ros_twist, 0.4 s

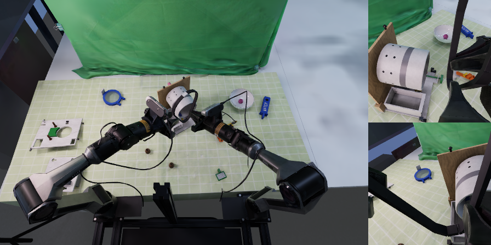R 313 -43 210, 64 72 -26, 65 -70 -31, 4. L 258 31 267, 58 -64 -50, -73 -68 3, 27. Camera -136 -10 934, 49 0 -87, 1 -100 0

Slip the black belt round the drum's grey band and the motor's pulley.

right_twist: {linear: {x: 0.000, y: 0.000, z: 0.000}, angular: {x: 0.00, y: 0.00, z: 0.00}}
right_gripper: {position: 0.000}
left_twist: {linear: {x: 0.005, y: -0.005, z: -0.005}, angular: {x: 0.00, y: 0.00, z: 0.00}}
left_gripper: {position: 0.026}
